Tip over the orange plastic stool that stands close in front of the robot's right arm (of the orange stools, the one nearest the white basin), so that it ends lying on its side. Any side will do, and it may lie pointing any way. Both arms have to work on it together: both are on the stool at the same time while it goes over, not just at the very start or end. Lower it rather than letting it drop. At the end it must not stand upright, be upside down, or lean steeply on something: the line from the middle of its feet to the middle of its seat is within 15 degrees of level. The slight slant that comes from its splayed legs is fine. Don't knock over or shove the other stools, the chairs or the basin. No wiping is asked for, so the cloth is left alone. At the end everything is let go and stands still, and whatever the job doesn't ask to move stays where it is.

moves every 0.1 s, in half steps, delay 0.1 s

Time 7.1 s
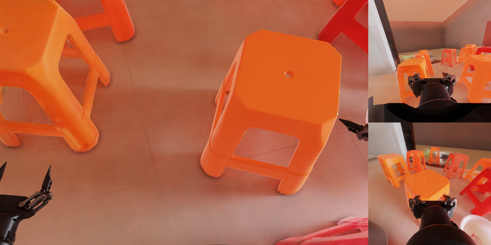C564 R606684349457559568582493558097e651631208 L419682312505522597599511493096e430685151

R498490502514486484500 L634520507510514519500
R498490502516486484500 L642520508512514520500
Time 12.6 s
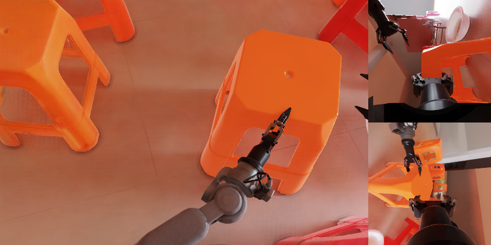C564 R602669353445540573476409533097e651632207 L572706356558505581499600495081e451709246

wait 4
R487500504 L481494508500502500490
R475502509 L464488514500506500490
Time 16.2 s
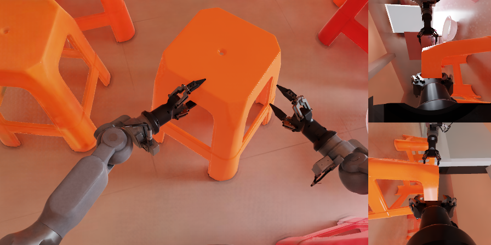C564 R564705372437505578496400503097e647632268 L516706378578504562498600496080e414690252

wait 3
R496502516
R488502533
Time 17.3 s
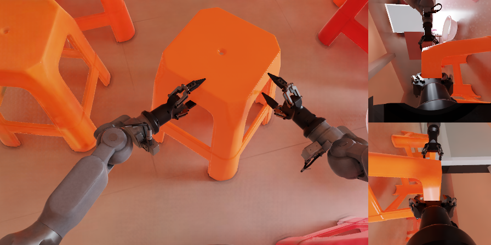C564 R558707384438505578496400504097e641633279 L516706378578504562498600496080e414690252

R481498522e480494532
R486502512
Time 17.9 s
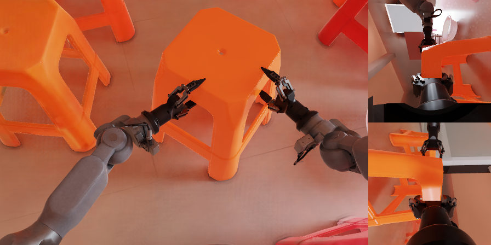C564 R554707388438505578496400503097e637633284 L516706378578504562498600496080e414690252

R490500513
R493500509
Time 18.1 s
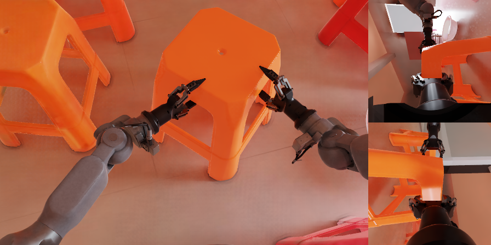C564 R554707389438505578496400503097e637633285 L516706378578504562498600496080e414690252

R495498505500500500460
R498498504500500500460
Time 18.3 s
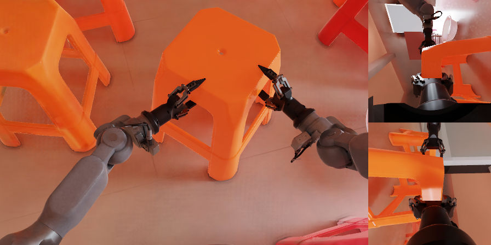C564 R553707389438505578496400504088e636633285 L516706378578504562498600496080e414690252

R500498502502500500460
R500500502500500500460
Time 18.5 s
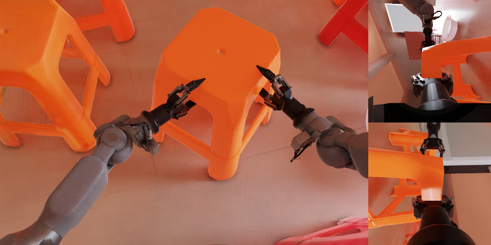C564 R553707390438505578496400503081e636633285 L516706378578504563498600496081e414690252

R500500502500500500460
R500500502500500500460
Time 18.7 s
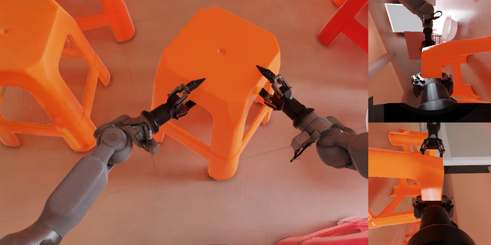C564 R553707390438505578496400503081e636633285 L515706379578504563498600496081e414690252

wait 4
R500478500498502498490 L498478500498496500490
R498456500 L496458501496492498490
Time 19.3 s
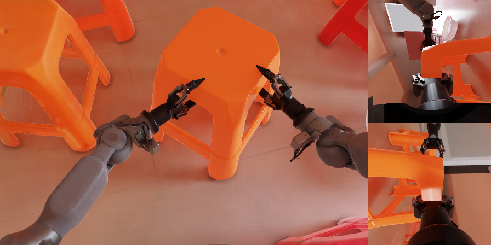C564 R553706390438506578495400504081e637632284 L515706379577505564498600495081e413690252

R488422498493504489490 L488434502493488489490
R480394501490504483490 L477414505490486481490
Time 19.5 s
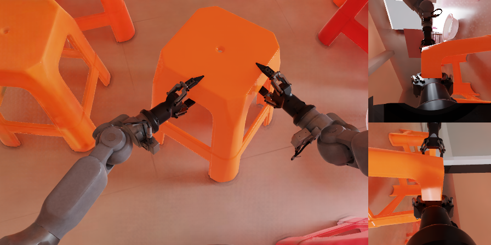C564 R552702390439510578492400506081e639630282 L514703379575506566500600492081e412690251

R474392501488504480490 L471420506487486476490
R473404503490504481490 L473432505487486476490
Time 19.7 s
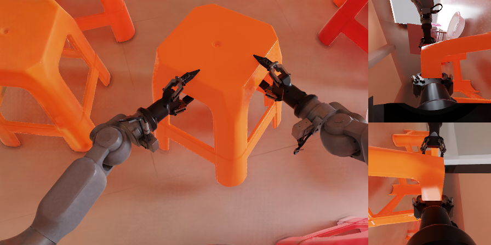C564 R549692390441522578482403514080e643625275 L510696380571504570509598485081e411690248

R479432503496504487490 L483450504492490483490
R477438505496502487490 L482460502490488483490
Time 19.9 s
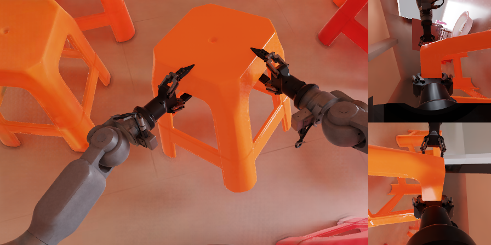C564 R547687390444529578477405519080e644622273 L508693380569504573515597480080e410691246

R471434508490502481490 L477462503485482478490
R466432512489500474490 L476464501483480476490
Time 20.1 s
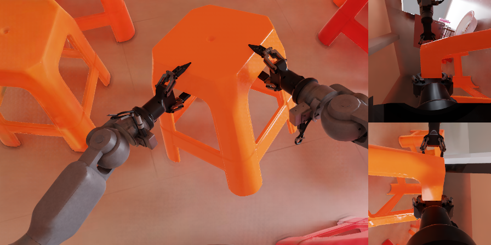C564 R546684390446535577472407523080e644620273 L507692380565504575521595476080e410691245

R464436512491500475490 L478470499483482476490
R466446514491498475490 L480480497481482475490
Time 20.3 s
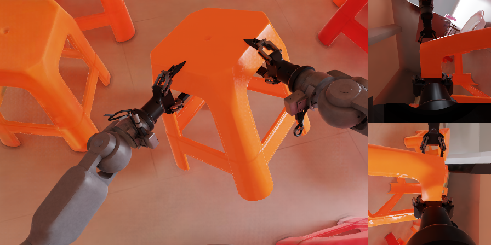C564 R543681390451545574463412529080e642616275 L504691380561506579530590470080e411693243

R466452514491498475490 L482484498481480477490e525528477
R467462518493496475490 L488494496481480477490e529532477
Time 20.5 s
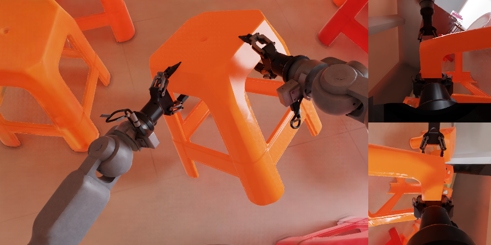C564 R540678390456556570453419535080e638610279 L502692379554510583541583463079e413696240

R467470520493496475490 L491498495481480475490
R467482520493496473490 L493508491481480477490
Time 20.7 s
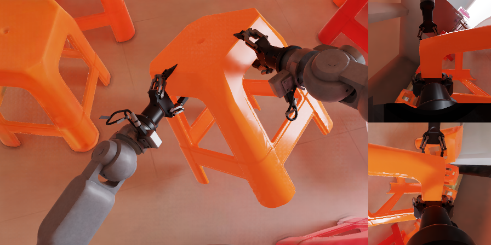C564 R537677391461563567445426539080e633605283 L500695379549514586550576459079e416699237

R467486520493494473490 L495512489483480478490
R467496520493492473490e438464546 L500522488483482478490
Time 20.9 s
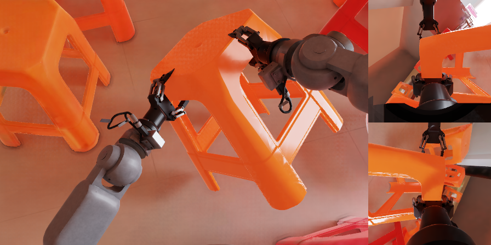C564 R535678392467570563437434541080e627601288 L499699378544518588559569457079e419702235

R469504518493492473490 L504530488481482477490
R467516518493492473490 L504540486479480477490
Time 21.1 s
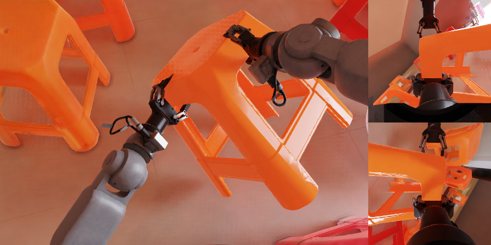C564 R533681393473576559430442542080e620597293 L499704376540522589566560456079e423705233

R467522518493490473490 L506544485481480477490
R469530518495490473490 L510550485483482478490
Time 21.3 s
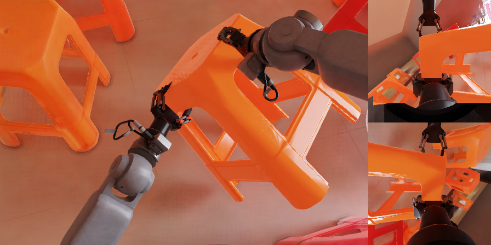C564 R530685393478581555424451542080e613595297 L499711374535527590574551456079e428708230

R473536519495490473490 L514552486483484478490
R480522514498492482490 L511534491488488484490
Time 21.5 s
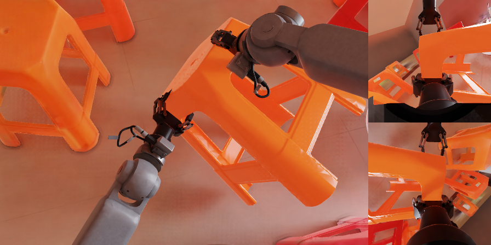C564 R528690394485584552418460541080e606594301 L500718373532531590580542457079e432710227

R480524514500492484490 L511534491490490487490
R478532513498492482490 L513544490488488482490
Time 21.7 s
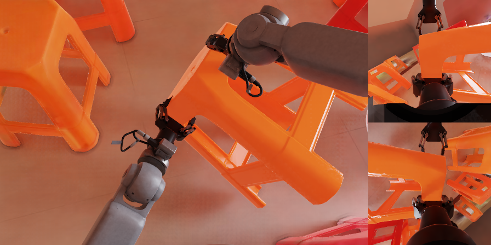C564 R527692395487585551416464540080e602594303 L501721372530533589582539458079e435712226

R481536510498492482490 L516546488486488482490
R478536511500490482490 L516546488488488484490
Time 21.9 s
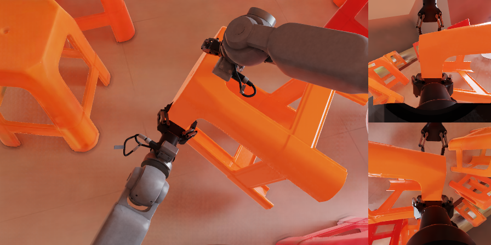C564 R526699395493587548412472539080e595595307 L502729370528537588587530460079e440713223

R478538513501488480490 L517548490488488482490e525508491
R481544510499490480490 L520554486488488482490e519506492
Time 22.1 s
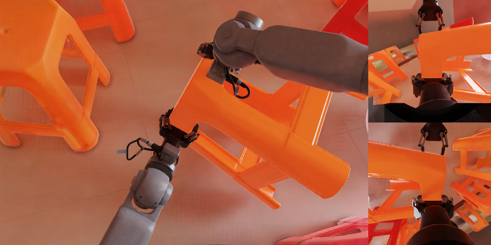C564 R524704395497588547409478536080e590597309 L503735369526540588590523462079e443714222

R481546510500490482490 L522552489490488485490
R481550510501490480490 L524556489488488482490
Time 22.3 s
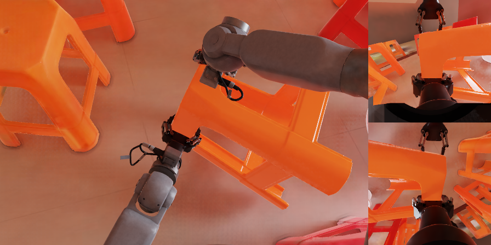C564 R522710395502589546407485533080e584599312 L504741367525543587592517466079e446715220

R481552508499488480490 L526558487488488482490e523504497
R477550507500488482490 L521556491490488483490e510502503
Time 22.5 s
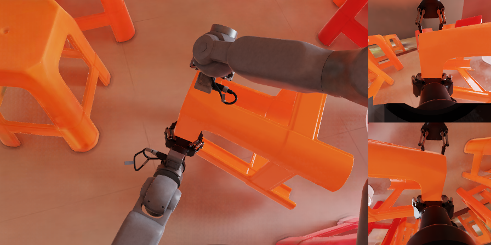C564 R521716395507589544405493530080e578602314 L506749366524546585595509469079e448716220

R481552508502490484490 L523556491492490485490
R483554506502490484490e460548517 L523558491492490485490
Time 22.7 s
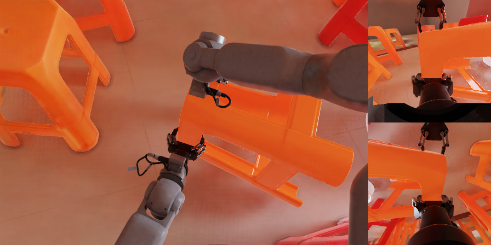C564 R520721395510589544404497527080e574605315 L507754365523548585596505471079e449716219

R485556506502490484490e466554516 L525558491492490485490e511500507
R481556504502490486490 L521558495494490487490e502498514
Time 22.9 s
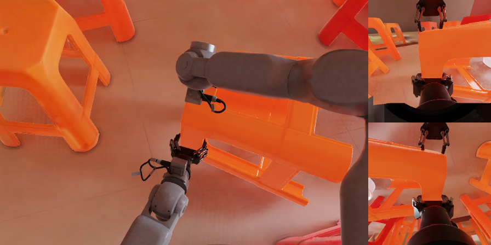C564 R519728395514588544403503524080e569610317 L509761363523550584597498474079e451716219

R481550506501492490490 L516552498495492489490
R487528506503494492490 L516530500497494492490
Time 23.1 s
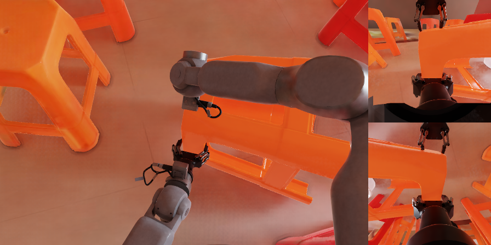C564 R518735394516588544402508521080e566615318 L510768362522551583597494477079e451716220

R493522509503496494490e493536505 L516520500499496492490
R493520509503496494490e499540506 L516518502499496492490e490496519
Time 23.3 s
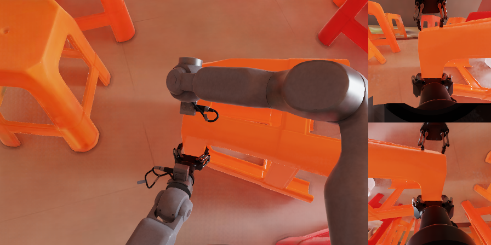C564 R517739394518587545402511518080e563620319 L511773361522552583597491479079e452716221

R493522507502496496490 L516520500499496492490e483496524
R493514509504498497490 L514510504501496494490
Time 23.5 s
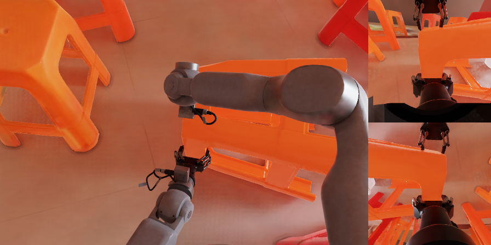C564 R517743393519587545402513517080e563623319 L512776361523553582597489480079e452716222

R491508511 L509506505501496494490
R495504511504498499490e504524502 L511502505
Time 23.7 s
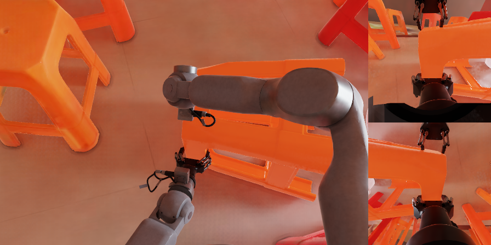C564 R516745393520587545402514517080e562625319 L512779360522553582597488481079e451716223

R498502512e512526502 L511498507e487494523
R498500512 L511498507500500498490e480492528
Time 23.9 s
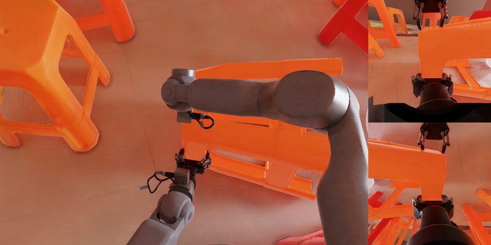C564 R516747393521587546402515516080e562627319 L513781360522553582597487482079e451715224

R496500512 L509498507
R495502511504498499490 L509500507500498498490
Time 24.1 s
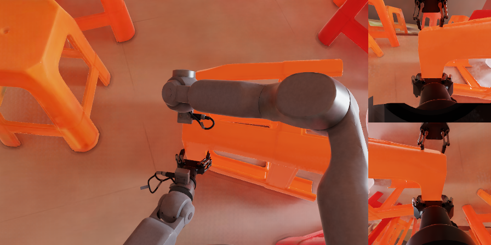C564 R517748393521586546402515516080e563629320 L513782360523553581597487481079e449715226

R495502509e508522501 L507498505
R497498510e512518502 L508494503e490496515
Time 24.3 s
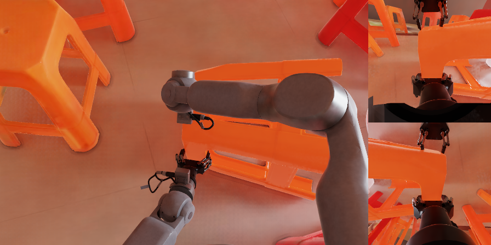C564 R516748393521586547402516515080e563631320 L513783361522554581597486482079e448715227

R499496508 L508492503e488496513
R499496508 L510490501
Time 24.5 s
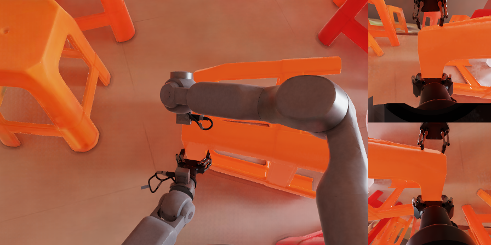C564 R516748394521586547402516516080e563632320 L513783361522554581597487482079e448714228

R499496506 L510490501
R499496506 L510490501
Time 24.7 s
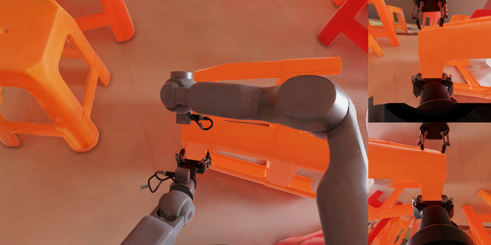C564 R516748394521586547402516516080e563632320 L513783361522554581597487482079e447714228

R499496506 L510490501
R499496506 L510490501
R499496506 L510490501
R499496506502500502518 L510490501500500498519
R499496506502500502518 L510490501500500498519
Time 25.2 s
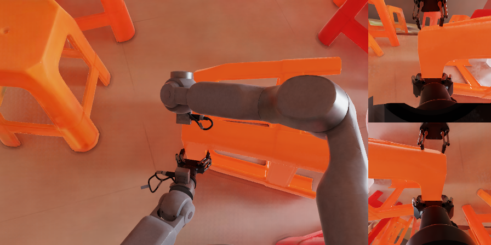C564 R516748394521586547402515516080e564632320 L513783361522554581597487482079e447714228

R499496506502500502516 L510490501500500498517
R498498504500500500506 L503488506502498498506
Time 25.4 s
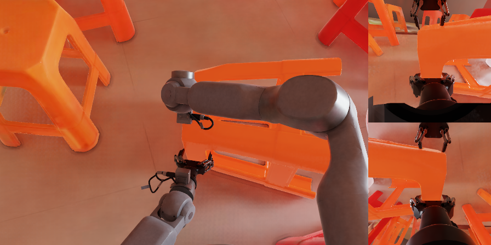C564 R516748394521586547402515516094e564632320 L514783360523554581597486482093e447714228

L501492506
L501494504
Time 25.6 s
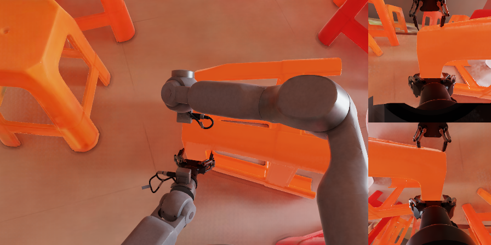C564 R516748395521585548402515516096e564632320 L514782361523554581597486482096e447714228

hold
R494478485 L492482481
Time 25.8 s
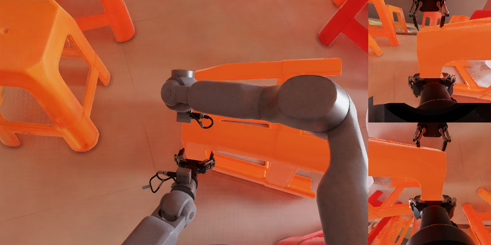C564 R516748395521585548402515516096e564631320 L514782361523554581597486482096e447714228

R489456472 L487468460
R488428464 L479444443
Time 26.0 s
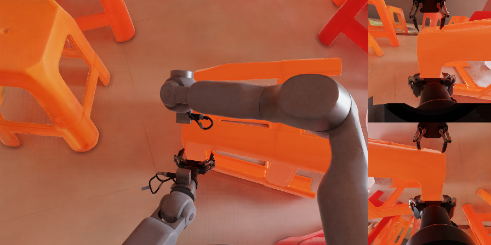C564 R515744392521586547402515516096e565628320 L513780357522554581597486483096e445714224

R495416457e543450497 L476420438e438492446
R505414458e551452494 L474398450e437486454
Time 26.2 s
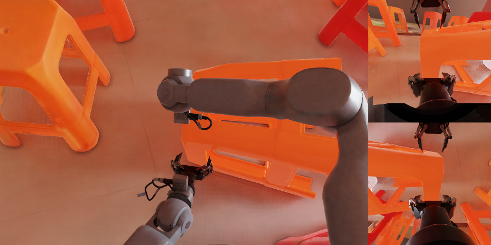C564 R515737389522585547403516516096e567625319 L510775352522555581598486483096e441714220

R511422459 L479392461
R518442472 L487408478
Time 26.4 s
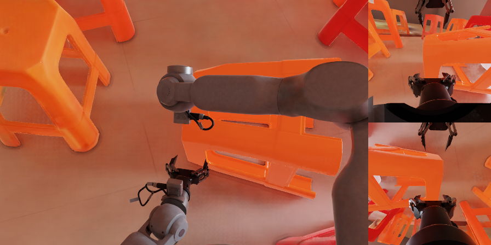C564 R515729385521585547403515516096e572620319 L507766347522555581598486483096e435713216

R517460480 L485428490
R513482490 L490464497
